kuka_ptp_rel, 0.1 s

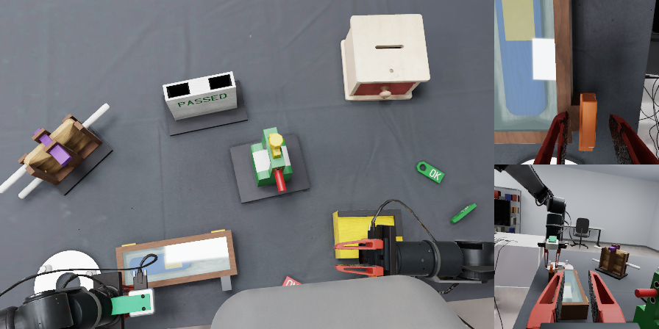R joints -14 113 -40 119 -21 0, 197 -94 210, 12 98 14, 98 -14 11, 27. L joints -3 100 -25 36 67 12, 167 293 73, 0 -25 -97, -100 1 0, 30. Camera 211 64 921, 22 -3 -98, -12 -99 0

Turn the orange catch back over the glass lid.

L: PTP_REL {A1 0.22, A2 0.00, A3 -0.09, A4 0.19, A5 -0.10, A6 0.06}
L: GRIP(29.7)
